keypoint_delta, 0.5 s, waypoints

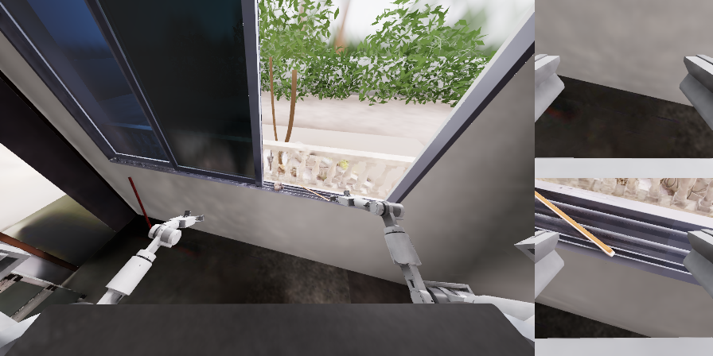R 452 728 650, 1 65 76, 100 -4 2, 74. L -465 823 570, 1 71 70, 100 0 -2, 74. Base. Camera 859, 0 65 76, 100 1 0

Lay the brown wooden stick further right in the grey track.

R500499501501501499501501499 L500500500 B524493526
